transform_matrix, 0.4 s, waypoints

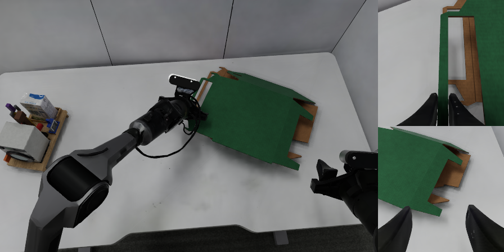R 197 -322 264, 77 -5 -63, -7 -100 0, 49. L 469 -38 77, 57 -28 -77, -45 -90 0, 9. Camera 12 -15 845, 45 -2 -89, -5 -100 0
right matrix: 0.633 -0.067 0.771 0.197 -0.045 -0.998 -0.050 -0.322 0.773 -0.003 -0.635 0.264; gripper: 0.049
left matrix: 0.687 -0.446 0.574 0.469 -0.345 -0.895 -0.282 -0.038 0.639 -0.004 -0.769 0.077; gripper: 0.009

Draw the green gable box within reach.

right matrix: 0.636 -0.061 0.769 0.197 -0.043 -0.998 -0.043 -0.321 0.771 -0.006 -0.637 0.263; gripper: 0.050
left matrix: 0.623 -0.576 0.530 0.494 -0.435 -0.818 -0.377 0.018 0.650 0.004 -0.760 0.081; gripper: 0.000
